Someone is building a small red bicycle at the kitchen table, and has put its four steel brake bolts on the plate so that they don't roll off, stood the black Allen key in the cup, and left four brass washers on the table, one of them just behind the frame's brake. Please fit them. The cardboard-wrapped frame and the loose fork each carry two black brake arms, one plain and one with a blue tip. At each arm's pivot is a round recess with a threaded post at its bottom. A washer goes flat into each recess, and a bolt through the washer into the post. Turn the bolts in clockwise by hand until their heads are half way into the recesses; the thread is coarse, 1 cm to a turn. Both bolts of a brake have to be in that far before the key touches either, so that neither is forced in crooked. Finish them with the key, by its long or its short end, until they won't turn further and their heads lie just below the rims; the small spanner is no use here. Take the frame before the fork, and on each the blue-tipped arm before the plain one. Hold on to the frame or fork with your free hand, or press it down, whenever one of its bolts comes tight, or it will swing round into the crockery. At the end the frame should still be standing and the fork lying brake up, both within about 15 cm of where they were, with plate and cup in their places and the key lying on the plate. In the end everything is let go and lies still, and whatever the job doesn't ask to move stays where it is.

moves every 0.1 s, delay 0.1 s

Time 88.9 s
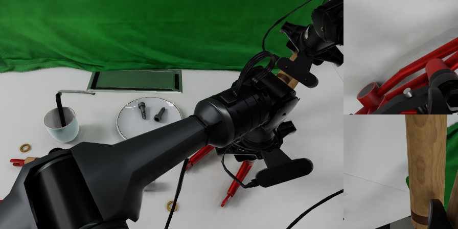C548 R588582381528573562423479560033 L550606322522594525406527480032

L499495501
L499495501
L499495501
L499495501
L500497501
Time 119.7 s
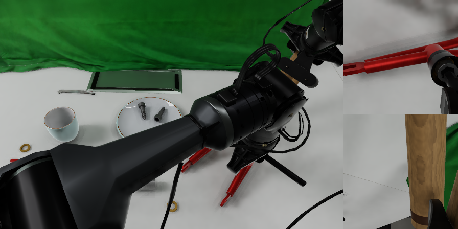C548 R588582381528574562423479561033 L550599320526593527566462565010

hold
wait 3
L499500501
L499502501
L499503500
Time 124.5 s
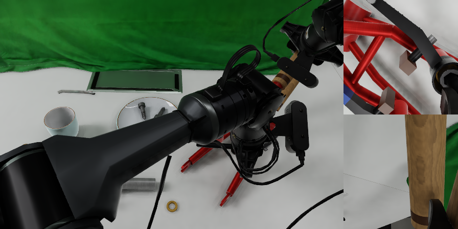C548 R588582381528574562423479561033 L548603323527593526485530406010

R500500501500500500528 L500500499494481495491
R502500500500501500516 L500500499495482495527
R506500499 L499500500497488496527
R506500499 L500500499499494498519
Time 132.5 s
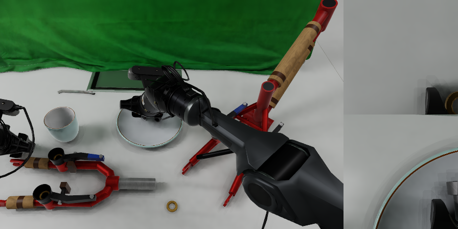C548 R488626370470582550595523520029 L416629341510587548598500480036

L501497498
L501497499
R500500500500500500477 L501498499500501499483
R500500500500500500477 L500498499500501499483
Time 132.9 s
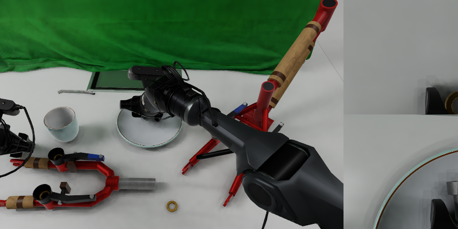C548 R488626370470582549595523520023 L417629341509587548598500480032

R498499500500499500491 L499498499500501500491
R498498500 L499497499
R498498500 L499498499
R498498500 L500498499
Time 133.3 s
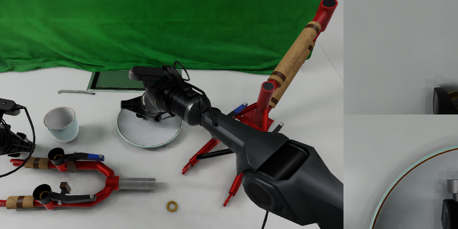C548 R489627370471582549596522519011 L417629341510588547598500480023

R499495500 L500495498500500499506
R499492499 L500491498
R501486496 L501482497500501500500
R503479494501498500490 L500473498
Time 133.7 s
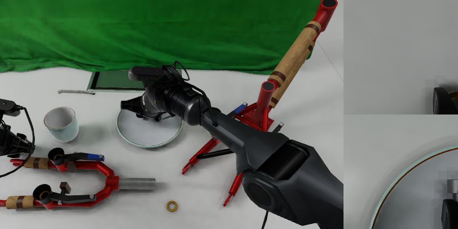C548 R489627370471582549596522520011 L418629340512588546598499478023

R505481491499488497490 L508459507504509504500
R505481490499479495490 L517449516507517507500
R503483489499466495490 L535443517506531512500
R502486488500457497490 L551441514504541515500
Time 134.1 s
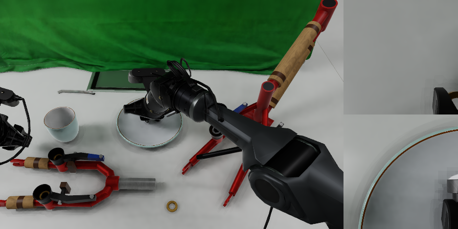C548 R491626366469586540593518533011 L421618341514588545594503465023

R499483487505451501490 L558453497497548519500
R495478487508448506490 L557465481491551522500
R492470488514448511490 L543481465485548525500
R490463490518449516490 L531489457482545527500
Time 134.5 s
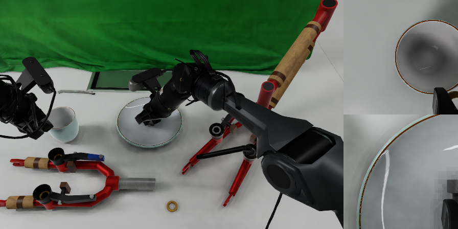C548 R492626361452586518561519577011 L440606339518594529560513421023

R489455494525451521490 L516492464485533523500
R490448495530453525490 L507492474489523517500
R492442499536458528490 L502492489496512509500
R495438501539463530490 L501492498500506504500
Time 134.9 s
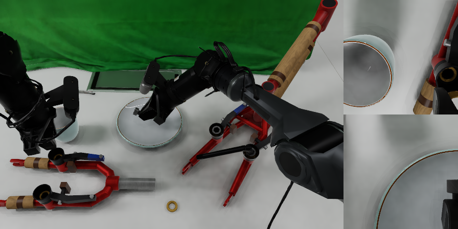C548 R489615359428569502508505600011 L445605327501600506524505403023

R498446502533473525490 L501493502502502501500
R499455502526482520490 L502493504503501500500
R499469501515491512490 L503493505503501500500
R498480501508496507490 L503493505503501500500
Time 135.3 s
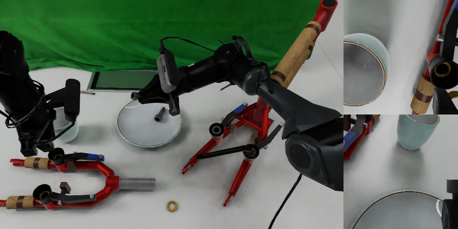C548 R489602360412548497481471594011 L445605326499600504521504402023

R498487500503499503490 L502494504503501500500
R499488501 L501496502
R499489501 L500497501
R499489501
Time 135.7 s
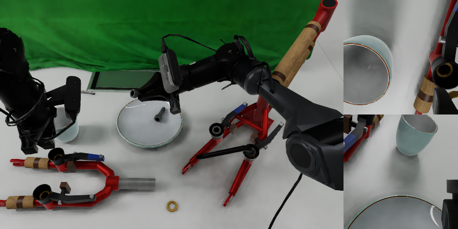C548 R488601360411546497479467592011 L446603327499600506521506402023

R499491500
R500493500
R500494500
R500495500
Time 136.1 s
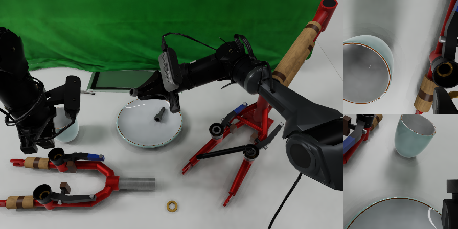C548 R488600360411545497480466592011 L446603327499600506521506402023

R500495500
R500496500
R500498500
hold
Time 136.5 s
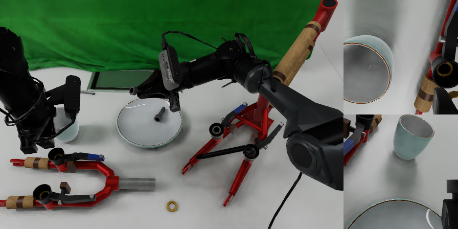C548 R488599360411545497480466592011 L446603327499600506520506402023

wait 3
L501507499498500500500
L503513499496499500500
L504523499493499500500
L504531498491499500500
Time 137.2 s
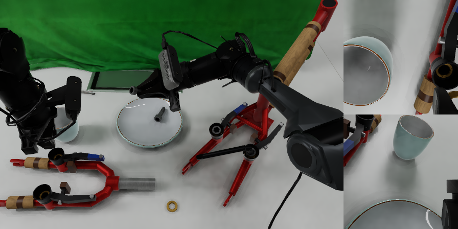C548 R488598360411545497480466592011 L446604327499600505520505402023

L503529498493499500500
L502523499496498500500
L501517499
L501513500
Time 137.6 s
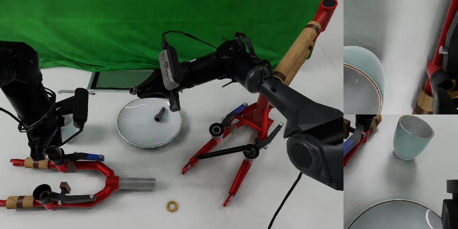C548 R488598360411545497480466592011 L447611326499600499520499402023

L501510499
L501507499
L501506499
L501506499
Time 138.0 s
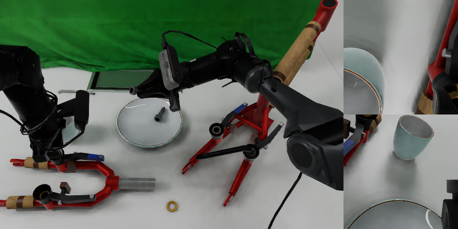C548 R488598360411545497480466592011 L447613326499600499520499402023

L501506499
L500505499
L500503499
L500502499
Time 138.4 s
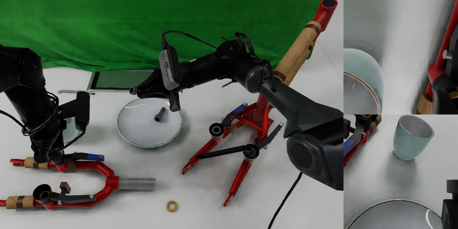C548 R488598360411545497480466592011 L447614326499600498521498402023

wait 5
L502501498
L503501498
L503501498
L503501498
L503501498500501500514
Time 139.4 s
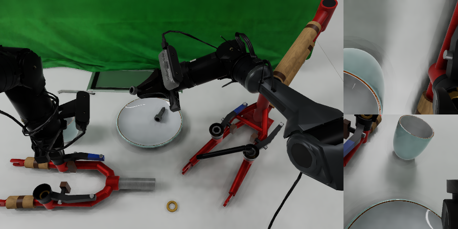C548 R488598360411545497480466592011 L447614326499600498522499402023

L502501498500501500509
L502501498
L501501498
L501501498
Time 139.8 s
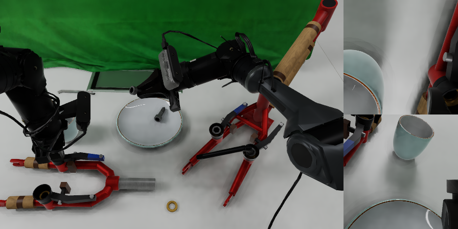C548 R488598360411545497480466592011 L447614326499600499522499402033

L501501498
L501501498
L501501498
L501501498
L501498498
L501494498
L499484499502501500500
L498473502505501499500
L496468503506501499500
L495467504507500499500
L496475504506500500500
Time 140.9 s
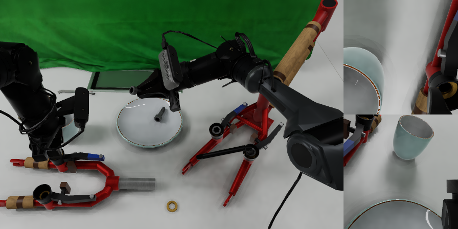C548 R488598360411545497480466592011 L447610326499600501521501402032

L496482504504500500500
L496486503503500500500
L496487503
L496487503
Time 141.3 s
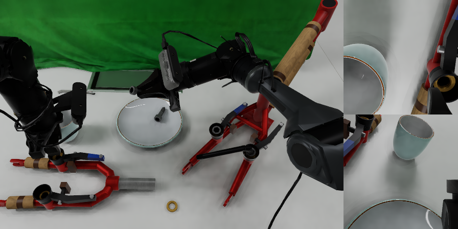C548 R488598360411545497480466592011 L447607326500600504521504402032

L496487503
L497490503
L498494502
L499497501
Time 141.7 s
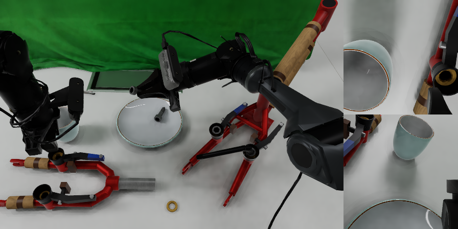C548 R488598360410545497480466592011 L447605327500600506521505402032

hold
hold
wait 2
L507502501499494495504
L515504502498488490500
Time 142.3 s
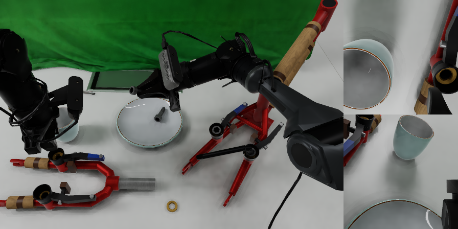C548 R488598360410545497480466592011 L447604327500600506521506402033

L533503507495474478500
L547503512492462468500
L554497519488454461500
L556491526486450458500
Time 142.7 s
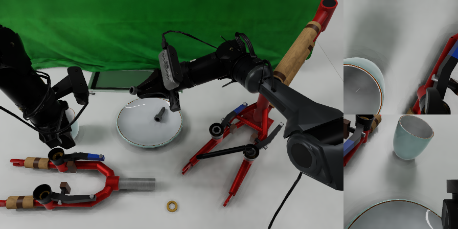C548 R488598360410545497480466592011 L457604329523597504548493413036

L550484532484451459500
L543480535482453459500
L534478539480455460500
L527477541478457461500
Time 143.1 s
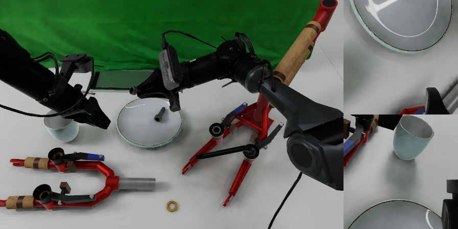C548 R488598360410545497480466592011 L473599338560579510573451453036

L518480542476459462500
L511483542475461462500
L505490534479469470500
L501495526483477477500
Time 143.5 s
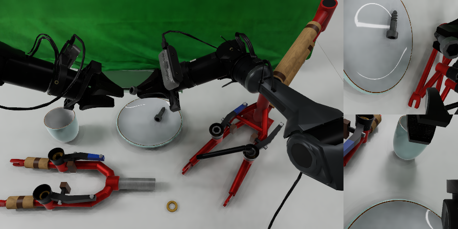C548 R488598360410545497480466592011 L479591350580554525556417500036

L500502514489487487500
L499505507493493494500
L499507503496496498500
L499508502497497499500
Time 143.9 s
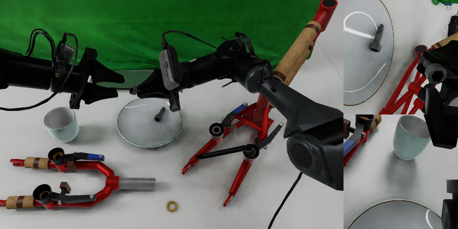C548 R488598360410545497480466592011 L479589355583545532542411515036

L499508502497498499500
L499508502498498499500
L499507502
L499504501
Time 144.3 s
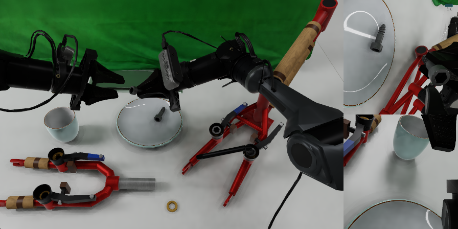C548 R488598360410545497480466592011 L479590355583545532541411518036

L499502501
hold
hold
hold
hold
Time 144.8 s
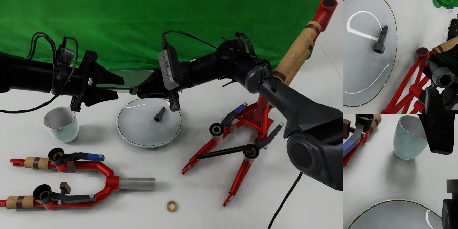C548 R488598360410545497480466592011 L479591356583545533541411518036

L503501501499500501500
L506502502
L513505505498501502500
L520507507498503504500
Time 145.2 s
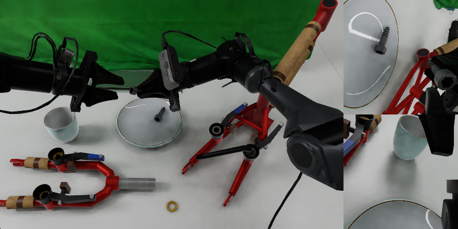C548 R488598360410545497480466592011 L479592356583545533541411520036

L522507507498503504500
L521507506499503503500
L515505505
L510502504
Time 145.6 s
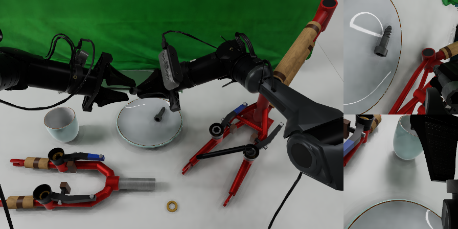C548 R488598360410545497480466592011 L485595358582549530544413521036

L506500503
L504498502
L504497501
L504497501
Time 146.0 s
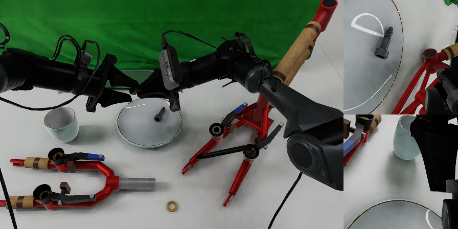C548 R488598360410545497480466592011 L486596359582549529545413521036

L504497501501500500476
L503498500500500500476
L501498500500500501488
L501499500500500500491
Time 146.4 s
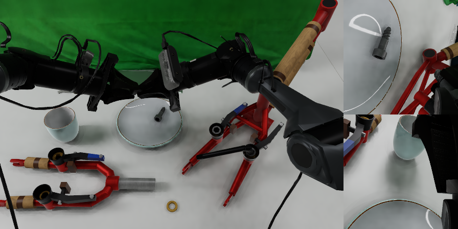C548 R488598360410544497480466592011 L487596359582549530545413520021

L501499500500500500491
L500499500500500500492
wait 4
R500500500501500500524
R500500500501500500524
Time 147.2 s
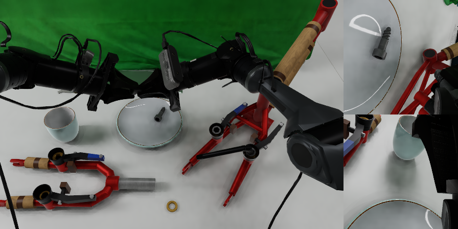C548 R488598360410544497480466592014 L487596359582549529545413521021

R500500500500500500517
hold
hold
hold
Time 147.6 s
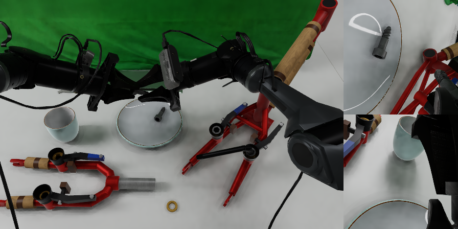C548 R488598360410544497480466592034 L487596359582549529545413521021

hold
R504499501
R509497501
R520492501
R529487500
R527487499
R522489498
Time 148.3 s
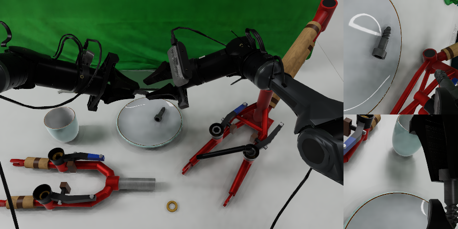C548 R494596361411545498481466592034 L487596359582549529545413521021

R512494497 L499501494495499501490
R505498496 L498503488489498502490
R502500496 L492507474476492506490
R501500496 L488511462466488509490
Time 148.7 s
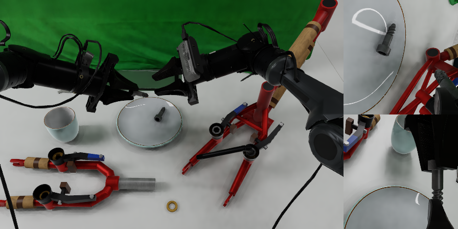C548 R498594361410544499482465592034 L486597358580553528546416527021

R501499497 L481515454459481513490
R501499497 L476517451457476516490
R501499498 L468516452459470518490
L463515455461466520490
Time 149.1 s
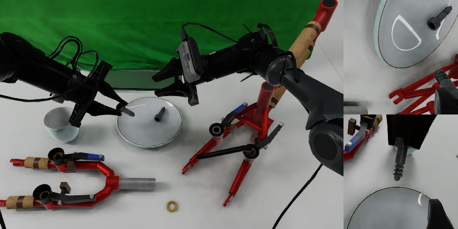C548 R498594361410544498481466592034 L479599345565573519546442567021

L456512459466460521490
L451510461470457523490
L446505465477452524490
L443501468482450525490
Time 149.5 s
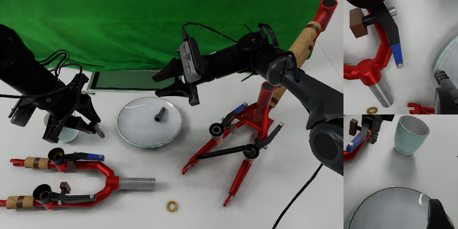C548 R498594360410544497480466592034 L465601333538592513518479596021

L447500474488453523490
L452501478492457520490
L467505484494471514490
L480508489495482509490
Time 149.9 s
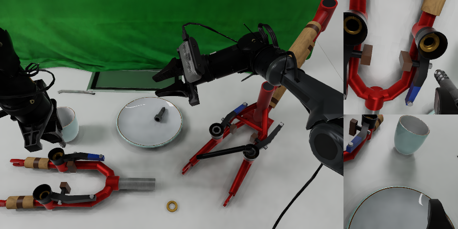C548 R498594360410544497480466592034 L448599327508599514472489595021

L491508492496492505490
L496507493496496503490
L498506493496498502490
L498506493496499501490
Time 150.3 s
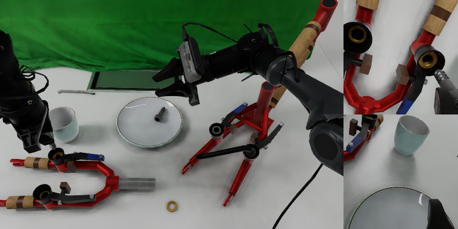C548 R498594360410544497480466592034 L445600326502599513463488592021

L499506494497499501490
L498506494497500501490
L499506495497500501490
L499504496
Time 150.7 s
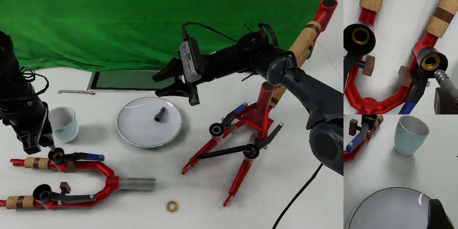C548 R498594361410544497480466592034 L445600325501599512463489592021

L500503498
L500502499
hold
hold
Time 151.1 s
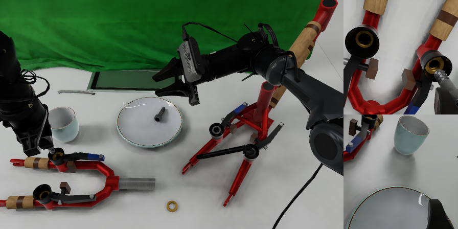C548 R498593361410544497480466592034 L445601325501599510463491592021

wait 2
L499502501499500500490
L499504501498499500490
L498508502496499501490
L498509504495499501490
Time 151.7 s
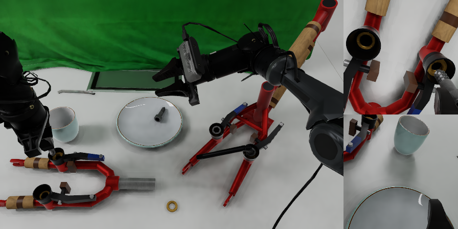C548 R498593361410544497480466592034 L445603324501600508463493592021

L498507505497500500490
L499504505499500500490
L499500505
L499498504
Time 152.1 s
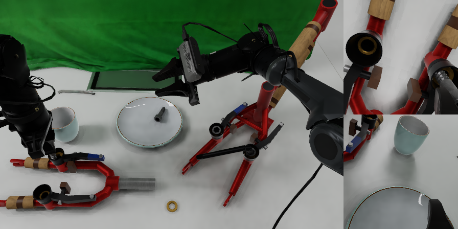C548 R498593361410544497480466592034 L445606324500600503462497593021

L499497504
L499497504
L499497504
L499497504
L499497504
L499498503
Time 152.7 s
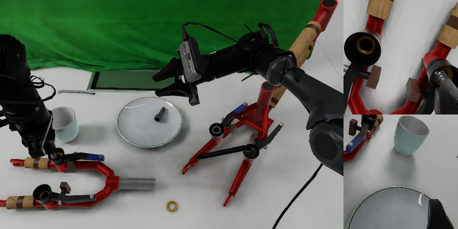C548 R498593361410544497480466592034 L445606325500600503462497593021

L499499502
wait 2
L500501500
L500502500499500500490
L500504501
L500505501
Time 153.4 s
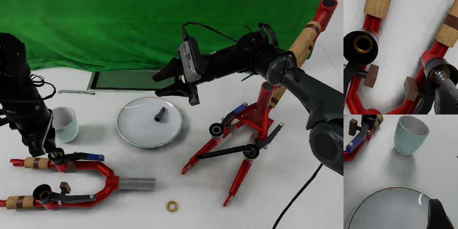C548 R498593361410544497480466592034 L445606325500600503462497593021

L500505500498500500490
L500505501
L500507500
L500506500
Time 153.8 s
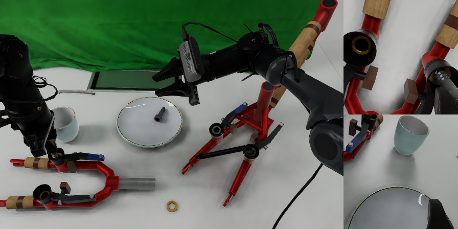C548 R498593361410544497480466592034 L445607326500600502462498593021

L500506500498500500490
L500507499
L500508499
L500508499498500500490
